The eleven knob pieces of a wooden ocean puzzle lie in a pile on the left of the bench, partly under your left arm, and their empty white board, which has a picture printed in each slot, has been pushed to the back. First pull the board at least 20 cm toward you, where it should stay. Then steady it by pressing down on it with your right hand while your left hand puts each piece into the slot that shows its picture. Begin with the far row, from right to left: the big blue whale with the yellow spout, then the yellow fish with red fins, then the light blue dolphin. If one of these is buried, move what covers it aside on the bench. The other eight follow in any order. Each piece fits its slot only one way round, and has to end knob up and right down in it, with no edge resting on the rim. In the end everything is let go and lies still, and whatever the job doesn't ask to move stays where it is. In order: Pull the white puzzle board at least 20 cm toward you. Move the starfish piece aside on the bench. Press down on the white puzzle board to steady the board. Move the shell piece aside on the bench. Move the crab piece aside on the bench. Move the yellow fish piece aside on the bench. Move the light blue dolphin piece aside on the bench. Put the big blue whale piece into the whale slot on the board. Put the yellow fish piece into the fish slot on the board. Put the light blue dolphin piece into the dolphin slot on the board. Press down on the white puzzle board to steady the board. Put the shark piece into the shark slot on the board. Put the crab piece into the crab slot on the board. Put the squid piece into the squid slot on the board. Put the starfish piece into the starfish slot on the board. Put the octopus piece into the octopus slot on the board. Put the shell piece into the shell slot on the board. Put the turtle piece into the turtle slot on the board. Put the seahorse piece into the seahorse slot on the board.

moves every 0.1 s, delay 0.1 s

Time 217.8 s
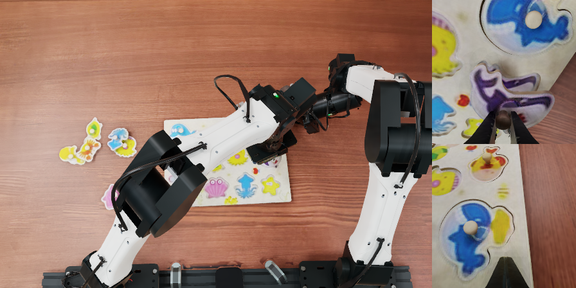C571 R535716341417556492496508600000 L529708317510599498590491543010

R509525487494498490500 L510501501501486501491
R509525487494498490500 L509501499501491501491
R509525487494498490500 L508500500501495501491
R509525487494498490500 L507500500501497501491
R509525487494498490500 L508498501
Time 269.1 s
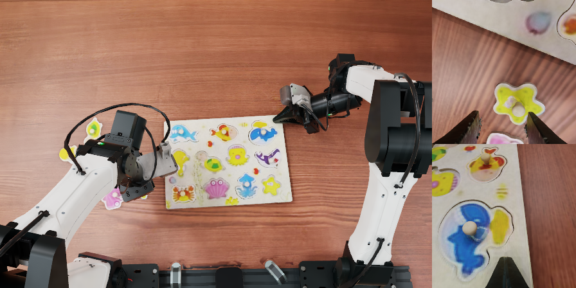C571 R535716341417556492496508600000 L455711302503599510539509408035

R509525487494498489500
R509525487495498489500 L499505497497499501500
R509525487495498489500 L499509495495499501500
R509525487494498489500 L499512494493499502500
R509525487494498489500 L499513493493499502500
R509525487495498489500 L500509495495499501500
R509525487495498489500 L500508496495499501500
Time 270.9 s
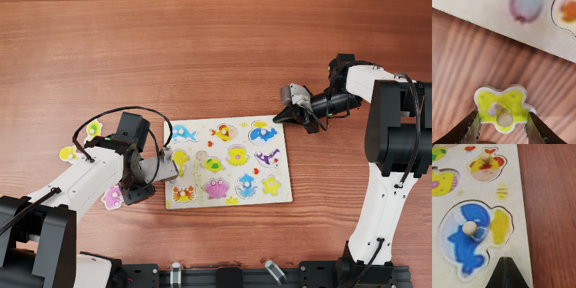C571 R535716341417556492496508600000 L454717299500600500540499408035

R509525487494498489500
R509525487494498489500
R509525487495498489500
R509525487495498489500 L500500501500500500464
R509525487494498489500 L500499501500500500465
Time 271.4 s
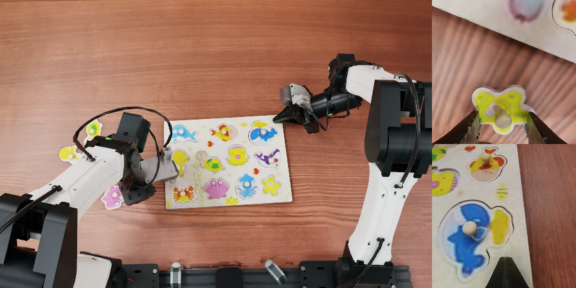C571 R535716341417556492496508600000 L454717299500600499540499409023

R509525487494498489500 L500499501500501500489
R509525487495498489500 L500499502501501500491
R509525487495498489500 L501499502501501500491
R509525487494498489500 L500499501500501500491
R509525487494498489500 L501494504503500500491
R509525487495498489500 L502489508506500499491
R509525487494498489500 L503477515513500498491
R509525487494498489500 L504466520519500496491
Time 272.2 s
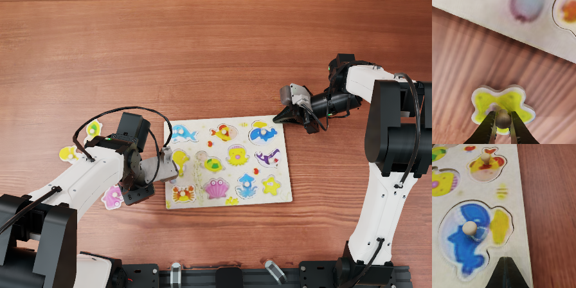C571 R535716341417556492496508600000 L454716299500600501540500409010

R509525487495498489500 L517467516516500495491
R509525487495498489500 L530475509510499495491
R509525487494498489500 L537482505505498495491
R509525487494498489500 L540486504503495494491
R509525487495498489500 L542489502500494494491
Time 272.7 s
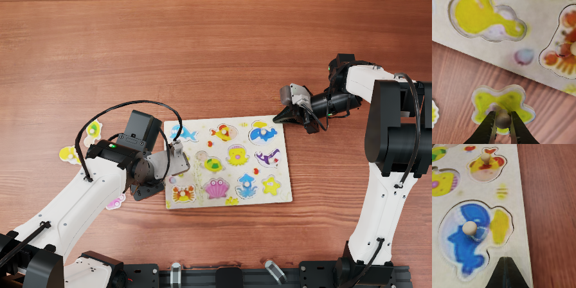C571 R535716341417556492496508600000 L464707303506599516538512408010

R509525487495498489500 L543493500498493495491
R509525487494498489500 L544496499496493496491
R509525487494498489500 L544496498496493496491
R509525487495498489500 L540496499497493496491
R509525487494498489500 L540495499497493496491
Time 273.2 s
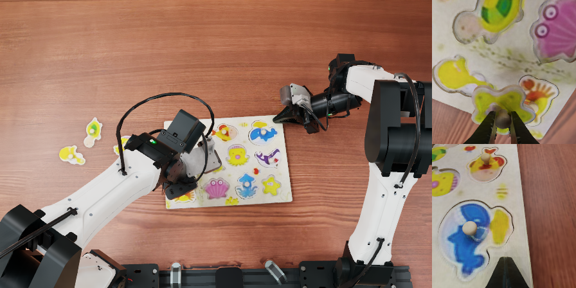C571 R535716341417556492496508600000 L481706303509599513541508409010

R509525487494498489500 L542496498496493496491
R509525487495498489500 L537496498496494497491
R509525487495498489500 L538496498496493497491
R509525487494498489500 L541496498497493497491
R509525487494498489500 L533497499498494497491
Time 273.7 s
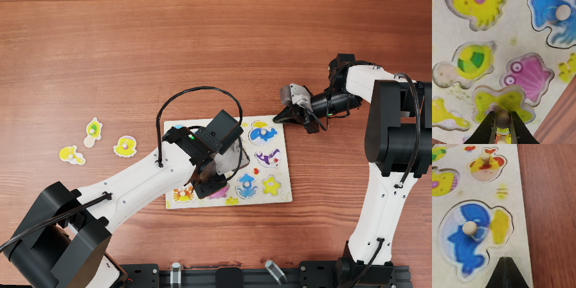C571 R535716341417556492496508600000 L496705303509599509545504411010

R509525487495498489500 L533497498497494498491
R509525487495498489500 L536496498497494498491
R509525487494498489500 L543496498497495497491
R509525487494498489500 L542497497497494497491
R509525487495498489500 L539497498497494498491
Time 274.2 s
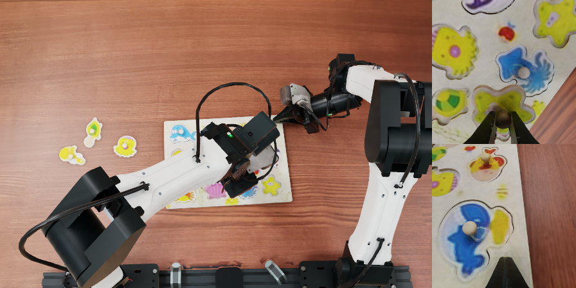C571 R535716341417556492496508600000 L511705302510599507548501413010

R509525487495498489500 L537498498497494498491
R509525487494498489500 L535498498497494498491
R509525487494498489500 L532498498497494498491
R509525487495498489500 L529501498497494499491
R509525487495498489500 L526505497497494500491
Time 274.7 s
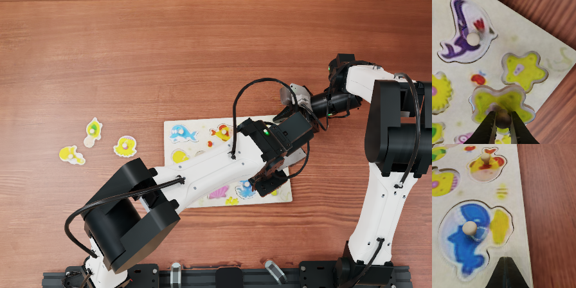C571 R535716341417556492496508600000 L525705302511599505553498415010

R509525487494498489500 L517505497497496500491
R509525487494498489500 L512508497497496501491
R509525487495498489500 L509508497497496501491
R509525487495498489500 L509508497497497501491
R509525487494498489500 L506508496497498501491
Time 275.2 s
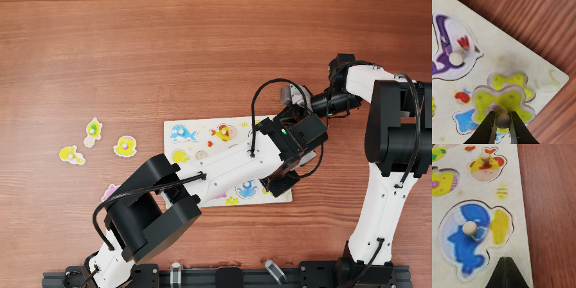C571 R535716341417556492496508600000 L530708302508600502557497418010

R509525487494498489500 L505507497
R509525487495498489500 L503508497498499501491
R509525487495498489500 L502506497
R509525487494498489500 L502507497
R509525487494498489500 L503507497498499501491
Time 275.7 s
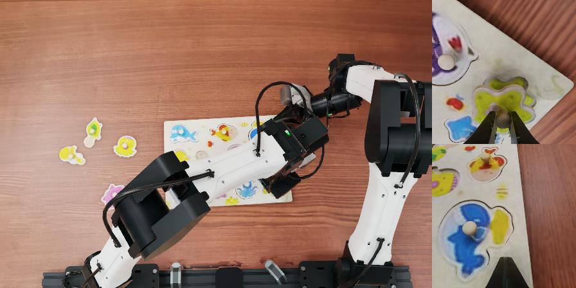C571 R535716341417556492496508600000 L530711301506600500558496419010

R509525487495498489500 L502507496
R509525487495498489500 L502506497
R509525487494498489500 L503502497
R509525487494498489500 L503501497
R509525487495498489500 L503501497
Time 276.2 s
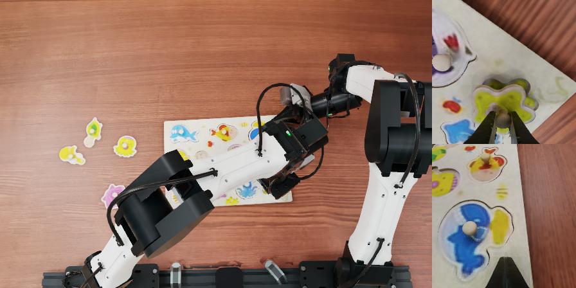C571 R535716341417556492496508600000 L530713301505600499559496419010

R509525487495498489500 L503501497
R509525487494498489500 L502501498
R509525487494498489500 L502500499
R509525487495498489500
R509525487495498489500
R509525487494498489500
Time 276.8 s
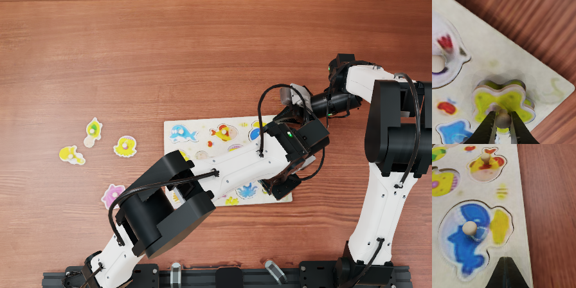C571 R535716341417556492496508600000 L530713300505600498559495420010

R509525487494498489500
R509525487494498489500
R509525487495498489500 L501501500
R509525487495498489500 L502503499500501501491
R509525487494498489500 L501505499
R509525487494498489500 L499506499499501502491
R509525487495498489500 L497506500
R509525487495498489500 L498506500499500502491
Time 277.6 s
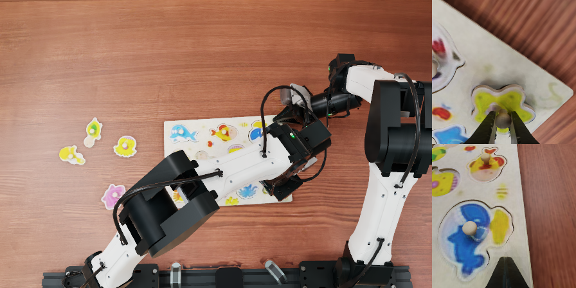C571 R535716341417556492496508600000 L531714300505600497559495419010

R509525487494498489500 L497506500
R509525487494498489500 L498506500
R509525487495498489500 L497506500
R509525487495498489500 L496506499
R509525487494498489500 L496506499
R509525487494498489500 L496505499
R509525487495498489500 L496506499
R509525487495498489500 L496505499
R509525487494498489500 L496505499
R509525487494498489500 L496505499
R509525487495498489500 L496505499
R509525487495498489500 L496505499
R509525487494498489500 L496505499
R509525487494498489500 L496505498
R509525487495498489500 L494505499499503503491
R509525487495498489500 L491505499498506503491
R509525487494498489500 L490505499498507503491
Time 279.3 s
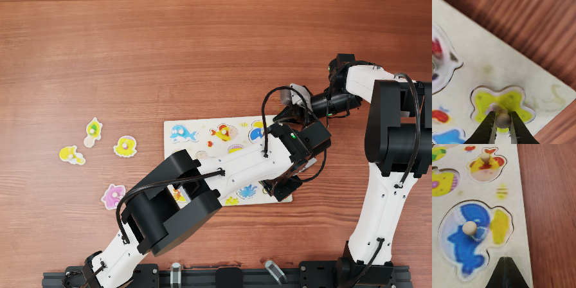C571 R535716341417556492496508600000 L531715300504600497558495419010

R509525487494498489500 L491505500498499503491
R509525487495498489500 L491505500498489504491
R509525487495498489500 L491505500499496504491
R509525487494498489500 L491505500499505504491
R509525487494498489500 L494505499499502503491
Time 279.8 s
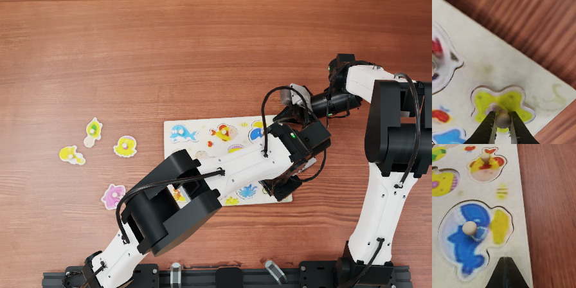C571 R535716341417556492496508600000 L531715300503600497558495419010

R509525487495498489500 L497505499499496502491
R509525487495498489500 L497505499499495502491
R509525487494498489500 L496505498499495502491
R509525487494498489500 L495505498499496503491
R509525487495498489500 L495505498499497503491
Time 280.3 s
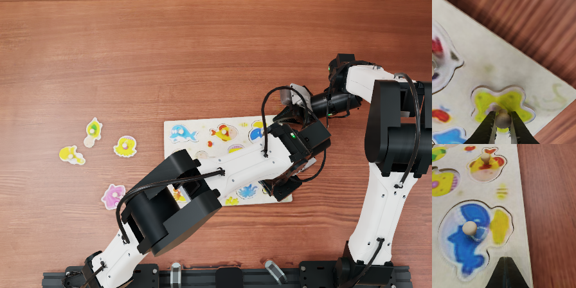C571 R535716341417556492496508600000 L531715300503600497559495419010

R509525487495498489500 L495505498499498503491
R509525487494498489500 L495505499499498503491
R509525487494498489500 L495505499499498503491
R509525487495498489500 L496505499
R509525487495498489500 L496505497499496503491
R509525487494498489500 L496504495499494503491
R509525487494498489500 L495504496499502503491
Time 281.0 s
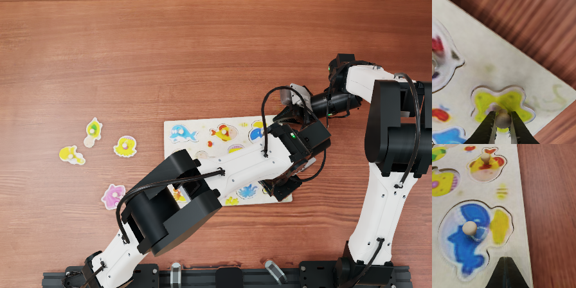C571 R535716341417556492496508600000 L531715300503600497561495421010

R509525487495498489500 L494504496499511503491
R509525487495498489500 L494504496499503503491
R509525487494498489500 L494504496498494503491
R509525487494498489500 L496502498499497502491
R509525487495498489500 L498501500500503501491
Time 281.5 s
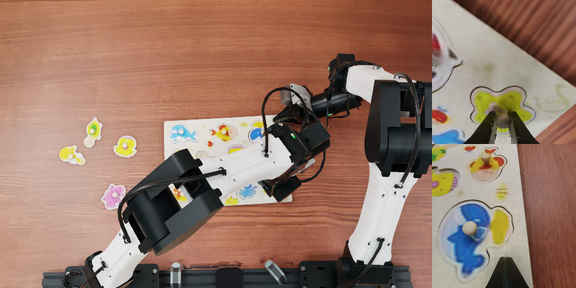C571 R535716341417556492496508600000 L530716300502600496560496420010

R509525487495498489500 L498501500500505501491
R509525487494498489500 L498501500500504501491
R509525487494498489500 L498501499500503501491
R509525487494498489500 L498501499
R509525487495498489500 L497501499
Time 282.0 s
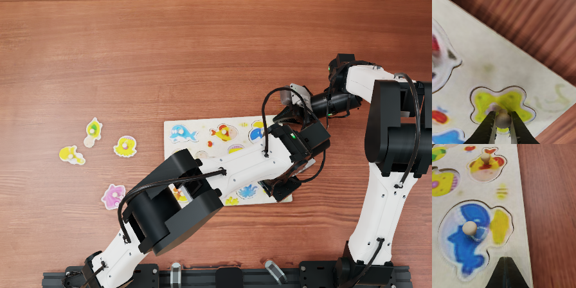C571 R535716341417556492496508600000 L530716300502600496559495419010

R509525487495498489500 L497501499
R509525487494498489500 L498501499
R509525487494498489500 L498501499
R509525487495498489500 L501496501500501499527
R509525487495498489500 L503490502501500498527
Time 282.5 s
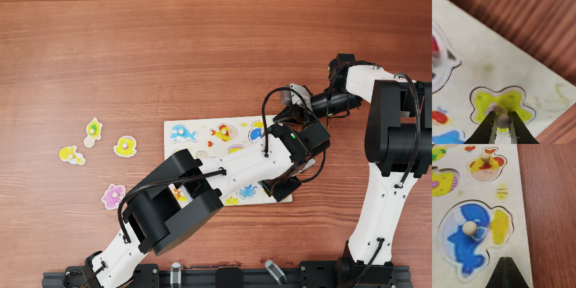C571 R535716341417556492496508600000 L530716300502600496558495419014

R509525487494498489500 L507470504504500493518
R509525487494498489500 L511450508508499488500
R509525487495498489500 L496450513509499489500
R509525487495498489500 L481454518509499490500
R509525487494498489500 L480466517508499493500
